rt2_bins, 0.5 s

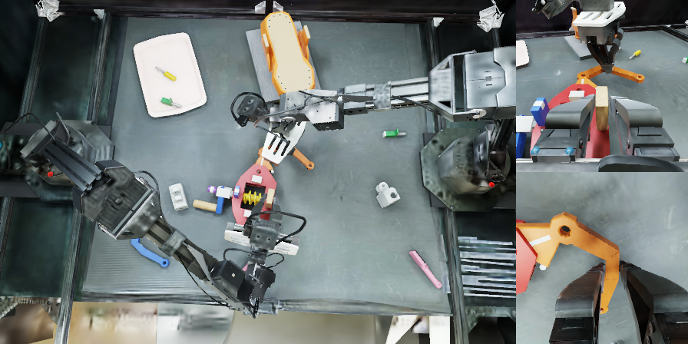R 40 -50 43, 4 -4 -100, 88 -47 6, 13. L -96 -7 79, 95 -19 -25, -20 -98 -1, 14. Camera -284 22 937, 28 0 -96, 2 -100 1

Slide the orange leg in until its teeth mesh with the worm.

0 127 128 128 127 127 126 255 128 128 128 128 128 128 255
